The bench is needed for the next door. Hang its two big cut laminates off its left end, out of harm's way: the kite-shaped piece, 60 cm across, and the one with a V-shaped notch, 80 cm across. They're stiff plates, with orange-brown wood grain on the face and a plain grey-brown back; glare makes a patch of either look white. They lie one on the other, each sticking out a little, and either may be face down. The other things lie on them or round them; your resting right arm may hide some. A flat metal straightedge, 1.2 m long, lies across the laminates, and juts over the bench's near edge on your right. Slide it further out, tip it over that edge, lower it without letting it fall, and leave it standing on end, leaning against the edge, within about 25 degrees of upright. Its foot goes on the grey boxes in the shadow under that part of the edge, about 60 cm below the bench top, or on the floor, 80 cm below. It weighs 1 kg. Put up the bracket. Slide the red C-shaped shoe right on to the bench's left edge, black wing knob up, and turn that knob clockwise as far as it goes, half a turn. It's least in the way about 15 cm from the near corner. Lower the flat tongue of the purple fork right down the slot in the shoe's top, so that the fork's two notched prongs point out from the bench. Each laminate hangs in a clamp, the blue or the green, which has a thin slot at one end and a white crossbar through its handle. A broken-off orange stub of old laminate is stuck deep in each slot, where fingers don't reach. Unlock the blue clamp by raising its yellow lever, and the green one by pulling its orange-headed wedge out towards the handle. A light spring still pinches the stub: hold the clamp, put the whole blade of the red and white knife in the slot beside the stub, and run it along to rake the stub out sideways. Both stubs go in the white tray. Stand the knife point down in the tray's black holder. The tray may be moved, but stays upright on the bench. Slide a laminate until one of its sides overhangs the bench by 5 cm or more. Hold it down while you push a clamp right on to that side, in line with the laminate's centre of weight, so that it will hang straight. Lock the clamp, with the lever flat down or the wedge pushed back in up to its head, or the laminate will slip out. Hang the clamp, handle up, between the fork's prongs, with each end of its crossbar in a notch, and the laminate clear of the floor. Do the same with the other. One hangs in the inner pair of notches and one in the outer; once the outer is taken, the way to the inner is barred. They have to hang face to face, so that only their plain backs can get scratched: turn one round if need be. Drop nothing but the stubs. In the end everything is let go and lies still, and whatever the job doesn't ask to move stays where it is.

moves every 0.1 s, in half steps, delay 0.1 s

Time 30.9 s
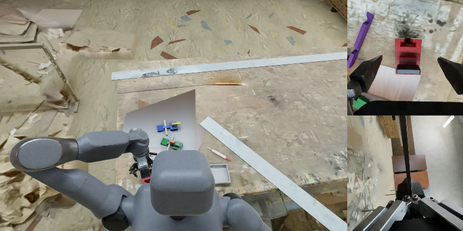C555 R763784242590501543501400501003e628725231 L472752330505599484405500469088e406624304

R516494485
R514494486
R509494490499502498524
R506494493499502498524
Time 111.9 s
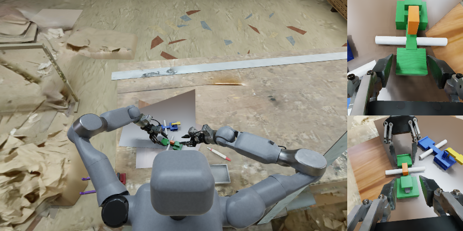C555 R518758386429566525534500594040e642679317 L497780395568570476467500406056e411671351

L501500497500500500460
L500500500500500500460
L500500500500500500460
L498500501500500500460
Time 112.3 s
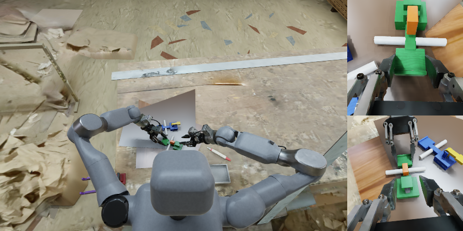C555 R518758386429566525534500594040e642679317 L497780394568570476467500406046e411671351

L498500501500500500460
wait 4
R476518505
R455534511
R452540508
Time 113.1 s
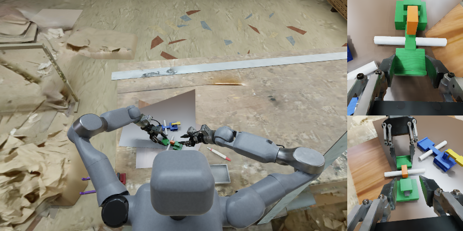C555 R514761387429566526534499594040e639679321 L497780394568570476467500406046e411671351

R462536508
R471532507
R476528505499502498500
R481522506
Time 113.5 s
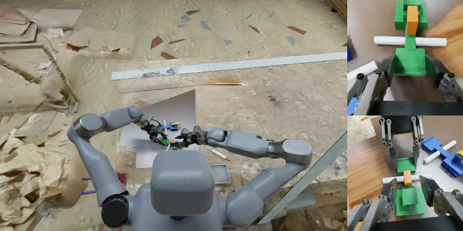C555 R507767389430566526534499594040e634680330 L497780394568570476467500406046e411671351

R487512501
R493510503
R493512505
R493514503
